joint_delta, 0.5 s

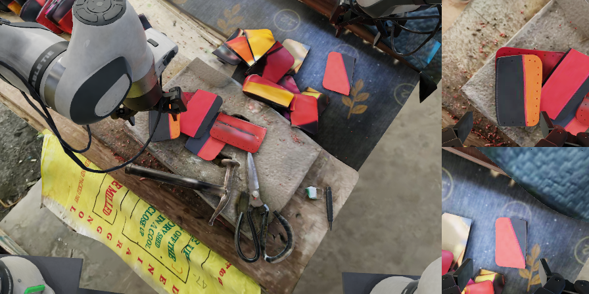R joints -14 22 22 -119 -11 138 26, 579 -306 123, 0 0 -100, -20 -98 0, 84. L joints 4 4 -38 -152 -5 158 -38, 359 131 98, 1 -9 -100, 13 -99 9, 86. Camera -1 1 876, 37 -2 -93, 5 -100 4

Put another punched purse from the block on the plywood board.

R500500500500500500500501 L491575514501519575507501
